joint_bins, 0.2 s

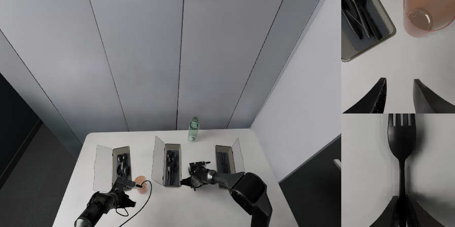R joints 38 111 -53 -12 28 45, 281 -118 19, 18 1 -98, 6 -100 0, 7. L joints -18 60 -25 -2 40 0, 189 245 129, 32 -9 -94, -27 -96 0, 26. Camera -62 36 976, 68 -4 -73, -5 -100 1

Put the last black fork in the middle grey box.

132 120 116 132 148 126 0 128 128 128 128 128 128 74
